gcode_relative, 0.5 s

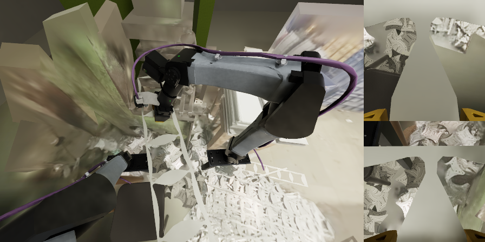R 157 92 863, -13 49 -86, 97 23 -2, 35. L -314 -24 880, 4 -26 -96, -98 -21 1, 41. Camera -84 9 1236, 49 -5 -87, -6 -100 3

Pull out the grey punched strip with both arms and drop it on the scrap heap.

T1 G91 G1 X-1.4 Y0.6 Z-0.2 A-0.3 B1.0 C-1.6 S0.0
T2 G91 G1 X0.3 Y0.5 Z-0.4 A0.3 B-0.2 C0.1 S87.9
